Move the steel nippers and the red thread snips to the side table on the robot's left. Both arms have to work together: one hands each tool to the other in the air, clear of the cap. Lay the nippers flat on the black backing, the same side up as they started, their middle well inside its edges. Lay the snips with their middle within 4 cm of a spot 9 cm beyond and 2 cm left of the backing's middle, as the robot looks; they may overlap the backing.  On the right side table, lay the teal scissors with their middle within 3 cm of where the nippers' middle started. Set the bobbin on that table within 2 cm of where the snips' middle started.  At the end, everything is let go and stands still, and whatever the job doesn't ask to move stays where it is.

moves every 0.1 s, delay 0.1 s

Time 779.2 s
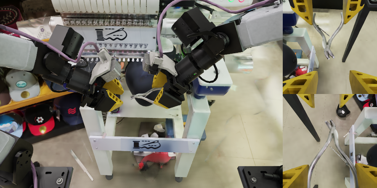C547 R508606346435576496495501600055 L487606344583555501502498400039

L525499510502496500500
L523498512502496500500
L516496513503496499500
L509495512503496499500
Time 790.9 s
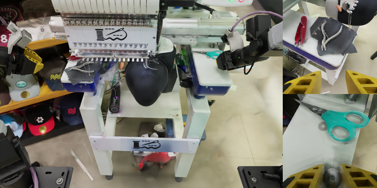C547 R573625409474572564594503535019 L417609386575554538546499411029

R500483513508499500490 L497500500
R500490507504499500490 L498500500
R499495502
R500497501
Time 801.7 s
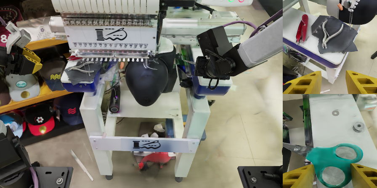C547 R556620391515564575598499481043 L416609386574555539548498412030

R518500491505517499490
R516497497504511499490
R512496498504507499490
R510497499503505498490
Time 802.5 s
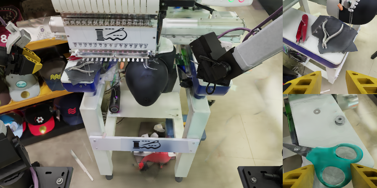C547 R560620388529562573594498465043 L416609386574555539548498412030

R500497502
R500497502
R499497502
R499498502
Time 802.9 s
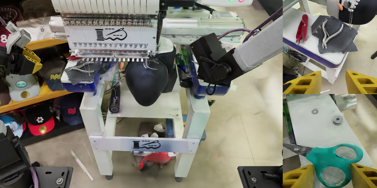C547 R561620388530561574593498464043 L416609386574555539548498412030

R500498501
hold
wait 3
R500506500
R501513501
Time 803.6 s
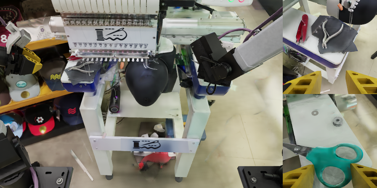C547 R561620388530560574593499464043 L416609386574555539548498412030

R502517501
R501520501
R500520500
R498518500
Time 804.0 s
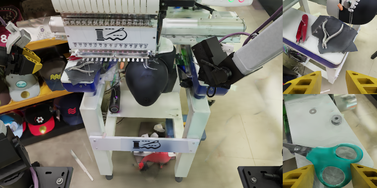C547 R562623388530560575593499463043 L416609386574555539548498412030

R498514500
R498511500
R499509499498500500521
R499509499498500500521
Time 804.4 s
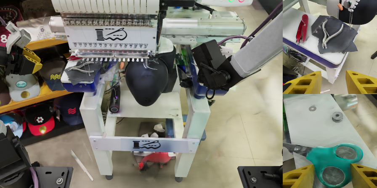C547 R562625389530559575593500463043 L416609386574555539548498412030

R499509498498500500519
R499509498
R499509498
R499506499
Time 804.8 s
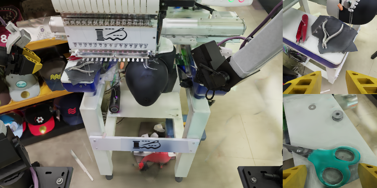C547 R562626389530560575593499463062 L416609386574555539548498412030

R498491498
R498476498
R498461493
R498449490501499501500
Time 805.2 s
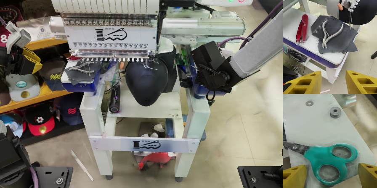C547 R563625388531561573593498463062 L416609386574555539548498412030

R512448486500494501500
R527454482498489499500
R531468482496487498500
R527482484494487496500
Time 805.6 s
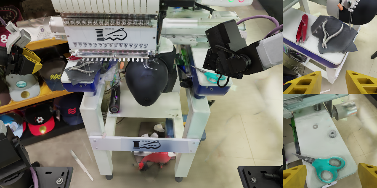C547 R567606385525557578594504466062 L416609386574555539548498412030

R509497489493488496500
R500505492493490496500
R496506494495493497500
R497504495497495498500
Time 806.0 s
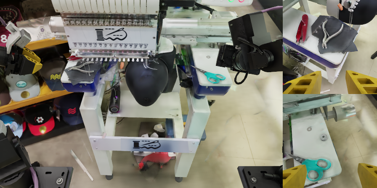C547 R572603383521559578596501473062 L416609386574555539548498412030

R498502496498497499500
R499502496498497500500
R499500497
R499499498
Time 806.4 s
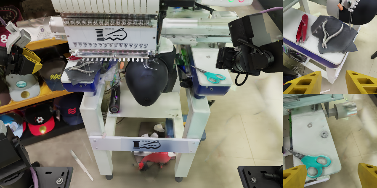C547 R572604382519561577597499476062 L416609386574555539548498412030

hold
hold
hold
hold
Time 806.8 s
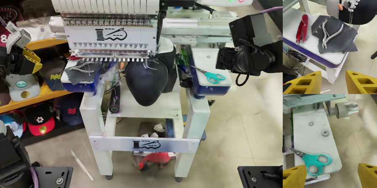C547 R571604382518561577597500477062 L416609386574555539548498412030

hold
hold
hold
hold
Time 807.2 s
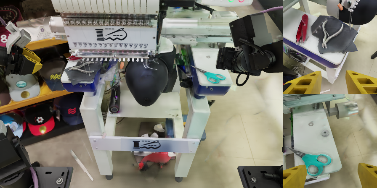C547 R571604382518561577597500477062 L416609386574555539548498412030

hold
hold
hold
hold
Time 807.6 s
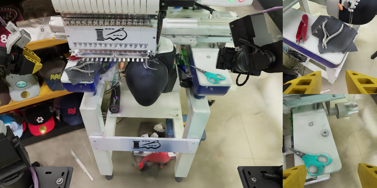C547 R571604382518561577597500477062 L416609386574555539548498412030

hold
hold
hold
hold
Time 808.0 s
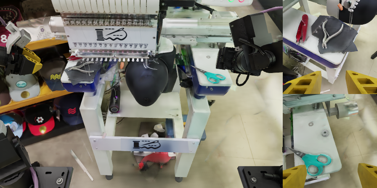C547 R571604382518561577597500477062 L416609386574555539548498412030

done
